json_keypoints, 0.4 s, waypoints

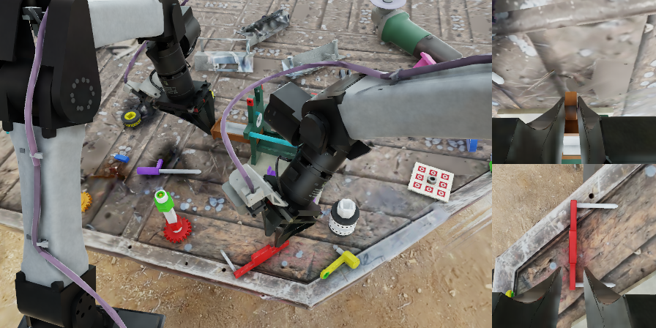R 169 34 54, -49 51 -71, 74 67 -2, 21. L 406 196 45, -4 -11 -99, 96 -27 -1, 12. Camera -82 1 558, 61 15 -78, 15 -99 -8
{"right": {"points": [227.0, -27.8, 138.7, 153.4, 20.1, 54.3, 184.0, 47.7, 53.4]}, "left": {"points": [410.7, 209.0, 163.8, 421.5, 191.7, 44.5, 390.9, 200.1, 44.7]}}

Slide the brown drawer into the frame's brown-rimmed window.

{"right": {"points": [226.9, -27.8, 138.8, 153.4, 20.2, 54.4, 184.0, 47.9, 53.5]}, "left": {"points": [404.6, 189.0, 193.2, 417.4, 173.9, 74.4, 398.1, 178.8, 73.4]}}
